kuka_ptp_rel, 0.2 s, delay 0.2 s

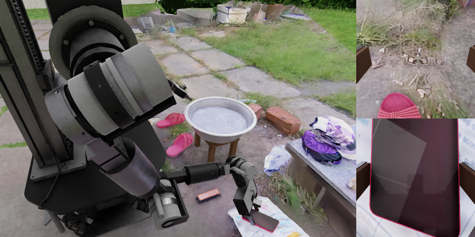R joints 112 -99 -84 -58 -35 63 59, 567 -396 72, 29 -37 -88, -79 -62 0, 68. L joints -81 -89 104 -100 16 45 -20, 639 468 214, 75 2 -66, 1 -100 -1, 74. Torso joints 176. Base. Camera 56 -758 950, 32 76 -56, 92 -38 0

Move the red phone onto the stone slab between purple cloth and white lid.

R: PTP_REL {A1 1.48, A2 2.19, A3 -2.00, A4 -5.70, A5 5.03, A6 4.04, A7 -8.14}
R: GRIP(26.8)
